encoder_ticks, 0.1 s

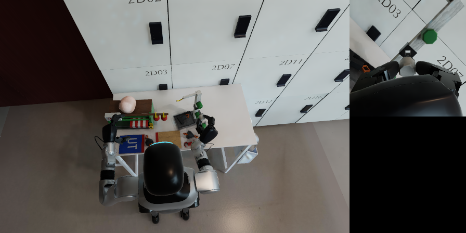R joints -7 -9 10 22 -21 -10 -72, 350 -187 123, 97 25 0, 18 -69 70, 25, tips -15 69 126, -16 102 124, -50 44 58. L joints 2 35 3 -7 9 -3 5, 318 192 155, 46 -75 -48, 82 15 55, 95, tips 19 29 122, 20 140 131, 46 41 54. Camera -126 -34 1085, 46 -1 -89, -7 -100 -2
1964,1942,2156,2297,1814,1935,1233,25,-15,69,126,-16,102,124,-50,44,58,2071,2449,2078,1973,2151,2019,2105,95,19,29,122,20,140,131,46,41,54

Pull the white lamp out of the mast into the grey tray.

2033,1897,2186,2200,1748,1980,1248,0,-15,69,126,-16,102,124,-50,44,58,2071,2449,2078,1973,2151,2019,2105,95,19,29,122,20,140,131,46,41,54
